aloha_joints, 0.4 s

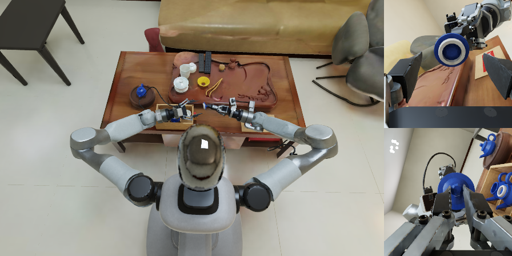R joints -131 -37 68 96 147 -15 -57, 500 -45 200, 24 97 8, 33 0 -94, 13. L joints 154 33 -99 -99 -47 -43 10, 491 -4 197, 25 -96 9, -79 -26 -55, 68. Camera -157 22 1176, 47 1 -88, 4 -100 1
[2.687, 0.568, -1.733, -1.730, -0.819, -0.746, 0.177, 0.73, -2.293, -0.640, 1.194, 1.675, 2.564, -0.261, -0.988, 0.14]

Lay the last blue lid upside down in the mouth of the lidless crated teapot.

[2.704, 0.595, -1.760, -1.728, -0.809, -0.715, 0.163, 0.74, -2.293, -0.640, 1.194, 1.676, 2.564, -0.261, -0.988, 0.07]
